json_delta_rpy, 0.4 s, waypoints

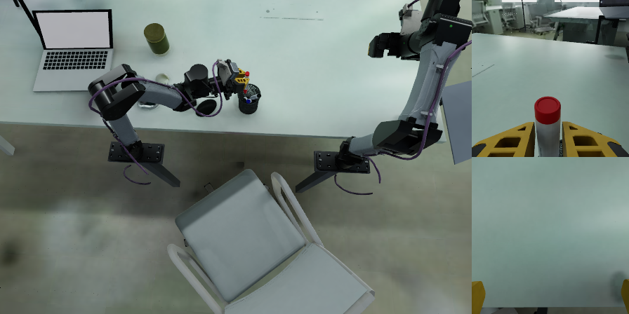R 277 -449 314, 46 1 -89, 0 -100 -1, 93. L 247 -10 180, 38 -92 -11, -92 -38 0, 15. Camera -273 -3 1028, 26 1 -97, 5 -100 0

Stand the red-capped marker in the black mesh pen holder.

{"right": {"position": {"x": 0.0, "y": 0.1, "z": 0.2}}, "left": {"position": {"x": -2.6, "y": 0.8, "z": -35.4}, "rotation": {"roll": 0.2, "pitch": 0.3, "yaw": 0.0}, "grip": 0.10}}
